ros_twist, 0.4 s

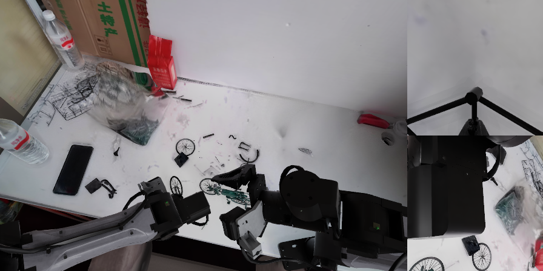R 137 -134 233, 37 76 -53, 73 11 67, 93. L 175 7 15, 32 10 -94, 33 -94 1, 2. Camera 40 -53 712, 46 -13 -88, -16 -98 5

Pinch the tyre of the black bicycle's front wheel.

right_twist: {linear: {x: 0.000, y: 0.000, z: 0.000}, angular: {x: 0.00, y: 0.00, z: 0.00}}
right_gripper: {position: 0.094}
left_twist: {linear: {x: 0.001, y: -0.001, z: 0.000}, angular: {x: 0.01, y: 0.00, z: 0.00}}
left_gripper: {position: 0.000}
